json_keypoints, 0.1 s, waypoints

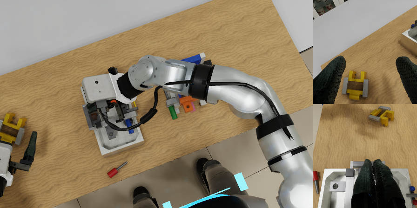R 329 125 149, 4 79 -61, 100 -6 0, 0. L 331 286 177, 80 -43 -41, -55 -80 -25, 64. Camera 85 78 951, 24 -10 -97, -38 -92 0
{"right": {"points": [323.5, 30.2, 223.1, 318.6, 125.4, 149.5, 338.6, 124.2, 149.4]}, "left": {"points": [234.5, 337.6, 226.2, 307.7, 252.5, 166.3, 354.4, 319.7, 187.5]}}

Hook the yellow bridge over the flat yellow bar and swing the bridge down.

{"right": {"points": [323.7, 29.8, 222.6, 318.4, 125.4, 149.6, 338.4, 124.3, 149.4]}, "left": {"points": [247.8, 350.0, 220.7, 305.1, 268.3, 141.5, 363.9, 316.0, 180.9]}}
